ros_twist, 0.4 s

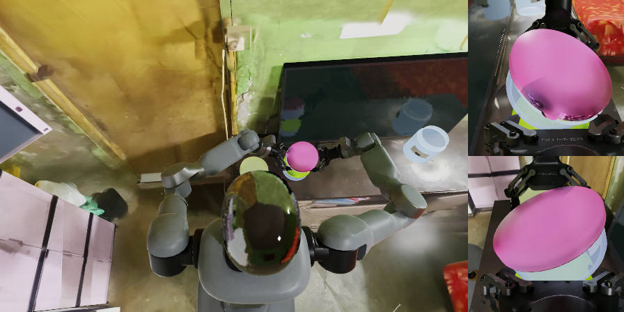R 479 -304 115, 7 76 -64, 100 -8 1, 102. L 482 -239 121, 0 -77 -64, -100 1 0, 102. Camera -121 40 1343, 46 1 -89, -2 -100 -2

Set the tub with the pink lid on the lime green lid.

right_twist: {linear: {x: 0.001, y: -0.005, z: -0.044}, angular: {x: 0.00, y: 0.00, z: 0.00}}
right_gripper: {position: 0.102}
left_twist: {linear: {x: 0.003, y: -0.003, z: -0.048}, angular: {x: 0.00, y: 0.00, z: 0.00}}
left_gripper: {position: 0.102}
